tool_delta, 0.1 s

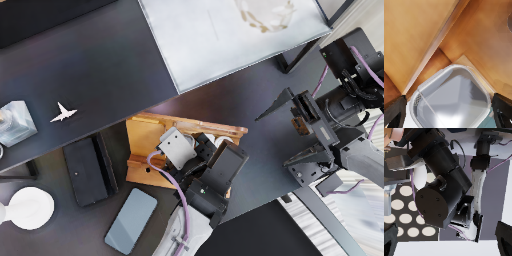R 151 524 69, -83 32 -46, 51 9 -86, 89. L -24 694 71, -32 78 54, 75 -15 65, 77. Camera 787, 0 99 17, 100 0 0

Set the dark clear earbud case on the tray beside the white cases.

R500500500500500500501 L508501492500503499499
